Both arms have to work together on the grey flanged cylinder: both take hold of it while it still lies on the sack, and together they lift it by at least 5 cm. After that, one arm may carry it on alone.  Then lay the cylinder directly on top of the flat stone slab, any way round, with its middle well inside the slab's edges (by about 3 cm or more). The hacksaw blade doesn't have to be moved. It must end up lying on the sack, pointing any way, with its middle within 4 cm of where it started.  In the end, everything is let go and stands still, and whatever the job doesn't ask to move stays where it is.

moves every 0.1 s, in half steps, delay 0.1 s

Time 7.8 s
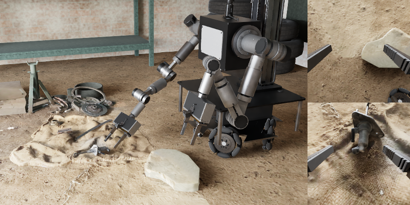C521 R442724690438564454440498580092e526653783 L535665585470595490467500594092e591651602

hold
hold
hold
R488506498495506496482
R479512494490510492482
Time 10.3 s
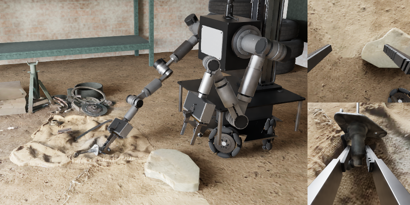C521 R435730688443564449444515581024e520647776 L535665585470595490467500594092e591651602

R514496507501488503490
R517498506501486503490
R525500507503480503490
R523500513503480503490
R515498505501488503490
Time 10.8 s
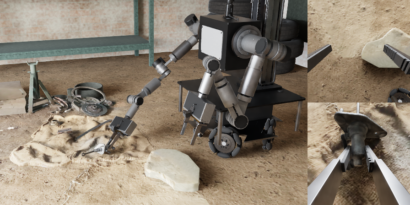C521 R440729689449564442432512573024e518649786 L535665585470595490467500594092e591651602

R515500505502488501490e514512514
R523502506503480503490e515512518
R529504508500480500490
R515502505500488500490
R515502505502488501490
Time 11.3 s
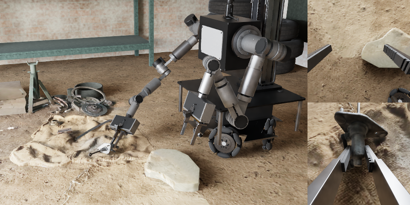C521 R445729691457564436421509561024e519651792 L535665585470595490467500594092e591651602

R521500508503482503490e517512511
R523500508501482503490e523514508
R519502507500486500490
R518502504502488501490
R516498504501488503490
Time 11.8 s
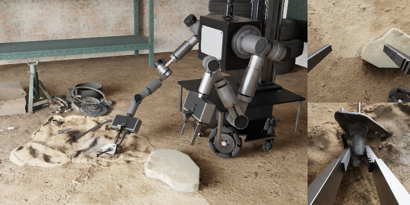C521 R450730693465565432414506550024e521652795 L535665585470595490467500594092e591651602

R515498505501488503490
R513498505502490501490
R509498503502490501490e508504501
R508498503499492502490e511506498
R508498501499494502490
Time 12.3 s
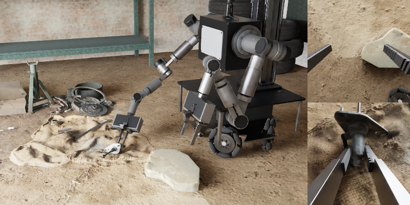C521 R454730694472565430409505541024e521653797 L535665585470595490467500594092e591651602

R508498501500494500490
R506498502502494501490
R506498502501494503490
R506498502
R506498502500496500490
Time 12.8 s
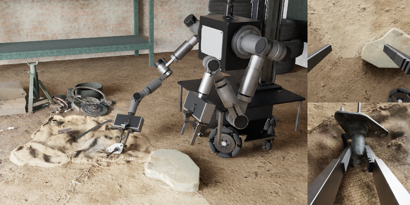C521 R457730694475565429407503536024e521653798 L535665585470595490467500594092e591651602

R504498499500494500490
R504498499500494500490
R506498502499496502490
R506498502501496503490
R504498501502494501490
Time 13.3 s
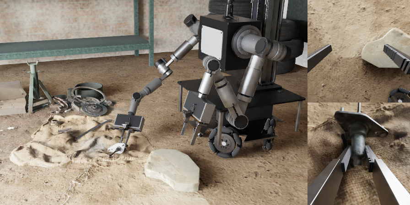C521 R459730695478566428405502531024e521653799 L535665585470595490467500594092e591651602

R504498501
R504498499499496502490
R504498499499494502490
hold
hold
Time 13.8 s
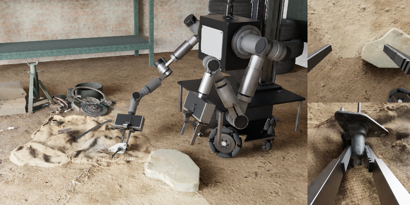C521 R459730695480566427404502528024e521653799 L535665585470595490467500594092e591651602

hold
hold
L495502502e499500502
L477504511500502500500e495498502
L453510523501506503500e489496507
L431516537502510505500e485496512
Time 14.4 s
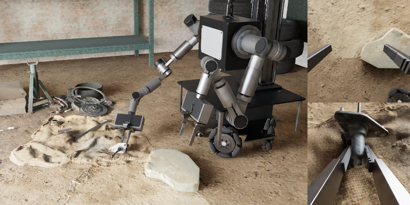C521 R459729695480566427404502527024e521653799 L528667588469595491470499595092e589651603

L416522550502512505500e480494514
L402528564501514504500e475492516
L390534579501516504500e470490519
L387540595502516507500e469488521
L386544608501518509500e468488523
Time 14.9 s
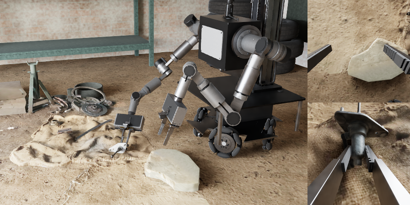C521 R459729695480566427404502527024e521653799 L501677609463593497483496599092e582648608

L391550620501520509500e467486526
L399556627499522508500e464484529
L408558630498522510500e466482530
L419558630498522512500e466480530
L431560626496522511500e468478531
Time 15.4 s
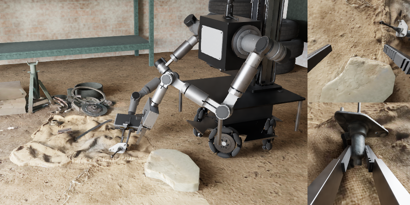C521 R459729695480566427404502527024e521653799 L477692642456589504503497600092e574644615

L442560617496520511500e468478531
L450558607496520511500e470478530
L460554594496520511500e475478529
L468548582495520513500e477480528
L474542567496518511500e480482525
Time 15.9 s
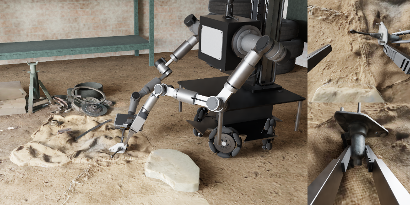C521 R459729695480566427404502527024e521653799 L466706666448585509520502598092e567639622

L479536552497516509500e481482523
L483528541497514509500e484484520
L485522529495510507500e488486517
L491514520496508505500e490490516
L493506512e495494507
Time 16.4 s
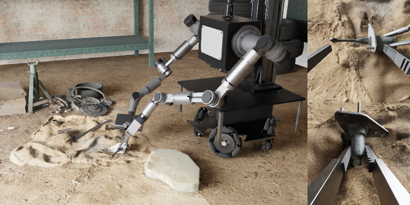C521 R459729695480566427404502527024e521653799 L462713676444582512531507595092e564635627

L498502506e499498504
hold
hold
hold
hold
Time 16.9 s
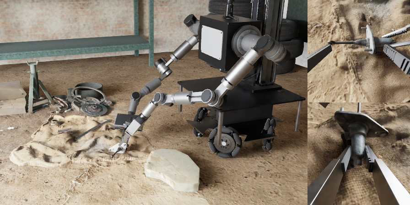C521 R459729695480566427404502527024e521653799 L461714676443581512531507595092e563635629

R499502502 L500510506499500502464
L500520513497498501464
R500502500 L503524516496498501474
L501520520496498501487e514510550
R503502499 L501522520e517510553
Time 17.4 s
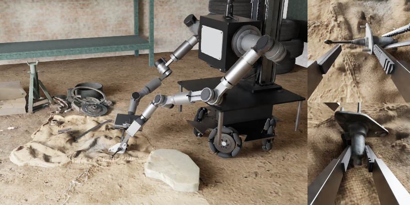C521 R459730695480566427404502528024e521653799 L461718679442581509529511595056e564634635

R502504501 L504524523497498501500
L502522518
L500512513
L496506505e504496525
L495508502e502492529
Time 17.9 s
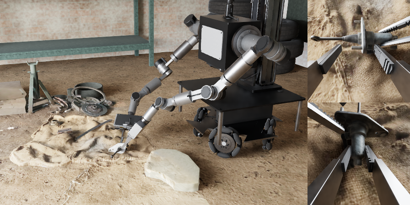C521 R459730695480565427404502528024e521653799 L461722682441581507529512595056e565634643

L497506503
hold
L499500502499500502460
L499500502499500502460
L500500500500500500460
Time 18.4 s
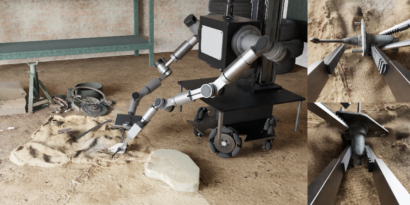C521 R459730695480565427404502528024e521653799 L460723682441580507528513595033e565633646

L500500500500500500468
L500500500500500500478
L500500500500500500478
L500500500500500500478
R500488500 L501490498
R501476498 L500476500
R498472499 L500472500
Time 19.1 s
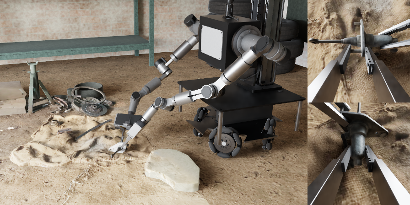C521 R459727695480565427404502528024e520652801 L461720682441581507529512595023e566635645

R497472501 L501474498
R499472502 L500474500
R500472500 L500474500e509508503
R498472499 L500472500e509508505
R500474500 L500474500
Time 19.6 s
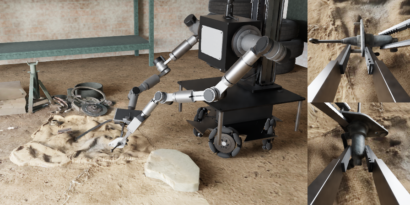C521 R459720695480566427404502527024e518651805 L461713682441581507529512595023e568637643

R499474502 L500476500
R499472502 L500474500
R498472499e500498506 L500472500
R498472499e501500504 L500472500
R500472500 L500472500
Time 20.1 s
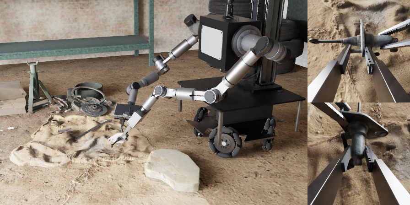C521 R459713695480566427404502527024e517649808 L461706682441581507529512595023e569638642

R500472500 L500472500
R497470501 L500472500
R499474502 L500476500
R500486500 L500488500
R500496500
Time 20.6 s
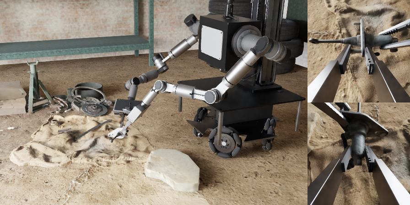C521 R459707695480566427404501527024e516649809 L461701683441581508528512595023e569638642

hold
hold
R498500499500500500533
R498500499500500500533
R500498500500502500528
R500500500500500500515
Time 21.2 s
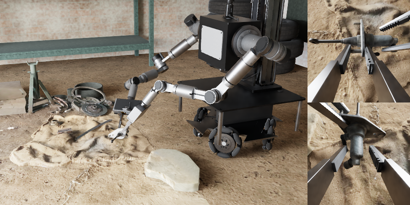C521 R459707695480566427404501528054e515648809 L461701682442581507529512595023e569638642

hold
hold
hold
hold
R503492510500500500514
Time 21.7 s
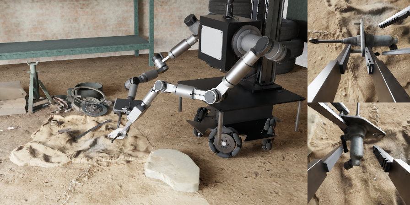C521 R459707695480565427404502527056e515648810 L461701682442581507529512595023e569638642

R505482517500502500514
R503480520500502500506
R505482521
R505480521
R503480520
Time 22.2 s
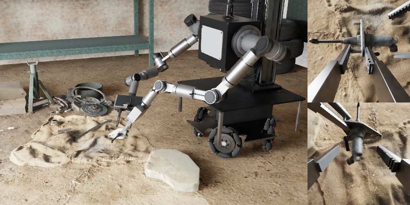C521 R460700700480565427404501528070e516647815 L461701682442581507529512595023e569638642

R503480520
R504482518
R502492511
R501498504
hold
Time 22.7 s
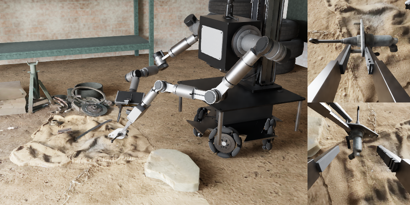C521 R461698703480565427404501528070e516647819 L461701682442581507529512595023e569639641

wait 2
L499500496e499500497
L500504483498504499490e500504483
L502512467498508499490e501510462
L501516449498512499490e503514439
L505516434497516501490e507516422
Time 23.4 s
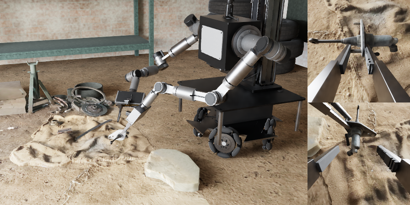C521 R461698703480565427404501528070e516647819 L462703676442581510534513593023e569640633

L512512426497518501490e511514404
L520512420497522501490e516510393
L531510415497526501490e521502382
L541504415498528499490e526492375
L553498417498530499490e531482373
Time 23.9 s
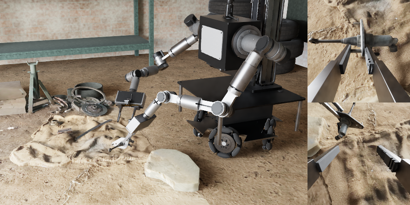C521 R461698703480565427404501528070e516647819 L468705656445581521554515583023e574641606

L568492423501532498490e540472372
L580488427501532498490e545462376
L592486434499530496490e549452384
L598480442502528494490e552446393
L601476450504528495490e554442403
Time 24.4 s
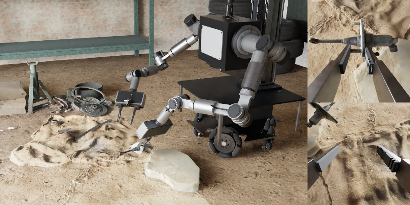C521 R461698703480565427404501528070e516647819 L491701640456582537577512563023e586631576

L600474458504524495490e554440415
L595474466505518493490e551442431
L584474473505516493490e546446444
L570476478504512495490e539454457
L552482487503508497490e530466470
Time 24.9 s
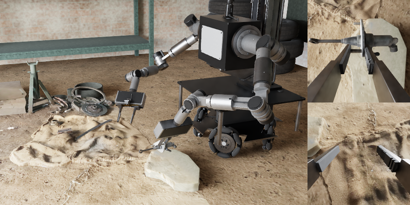C521 R461698703480565427404501528070e516647819 L514695632468582548587506548023e597618559

L531490492e519480483
L510496495e508492495
hold
hold
hold
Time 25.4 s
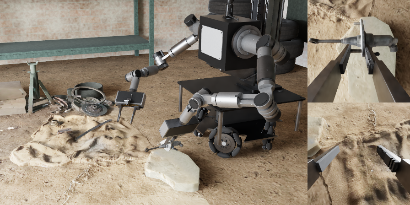C521 R461698703480565427404501528070e516647819 L518694631469582549588505547023e601616556

hold
L500512500
L500524500
L502528501502500501490e514540516
L502528501e518548519
L503530503
L503522503
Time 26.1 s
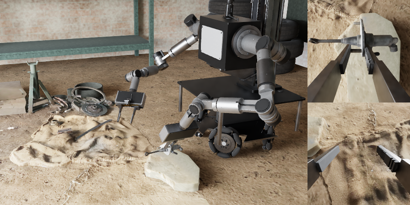C521 R461698703480565427404501528070e516647819 L518701631469581549588505547023e603623559

L499518502e513536517
L500524500e517546523
L504530501
L502530501
L499528502502500501490e513534522
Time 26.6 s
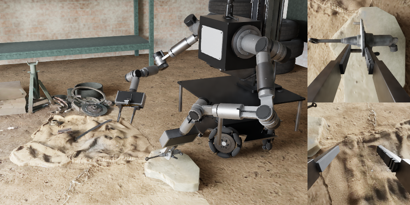C521 R461698703480565427404501528070e516647819 L517707631469581549588506547023e606630563

L501518503e515536523
L503514503
L504516501
L500512500
L500508500
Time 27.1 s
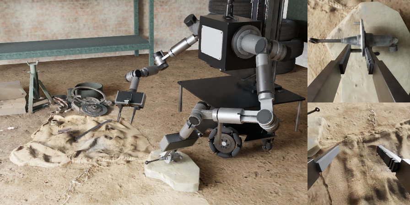C521 R461698703480565427404501528070e516647819 L518711631469581550588505547023e607635566

L500504500e506516513
L499502502e508518513
L501502503500500500533
L502502501500500500533
L500500500500500500528
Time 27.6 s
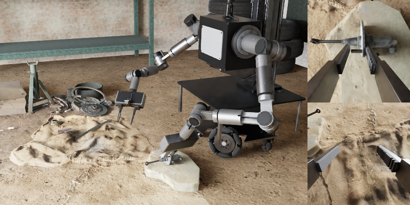C521 R461698703480565427404501528070e516647819 L518711631468581550588506547047e608636568

L500502500500500500515
hold
hold
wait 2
L504490495
L509480488
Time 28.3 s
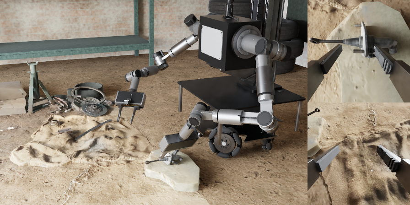C521 R461698703480565427404501528070e516647819 L518709631468580550588506547055e609635567

L510478484
L510480484
L509478486500500500520
L509476488500500500520
L507476488500500500511
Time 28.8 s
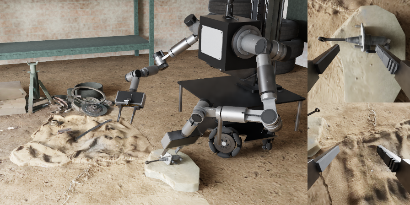C521 R461698703480565427404501528070e516647819 L520704628468580550588506547074e611632563

L507476488
L509476488
L508476490
L509476488
L506476489
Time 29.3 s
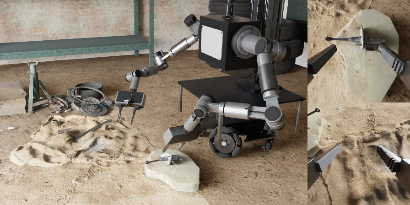C521 R461698703480565427404501528070e516647819 L522697625468580550588506547075e612629560

L503488492
L501496498
hold
hold
hold
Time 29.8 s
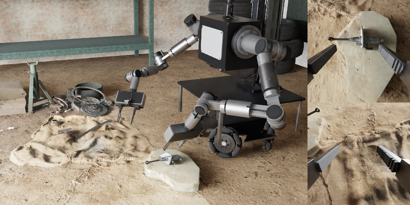C521 R461698703480565427404501528070e516647819 L522696624468580550588506547075e613627559

hold
hold
hold
hold
hold
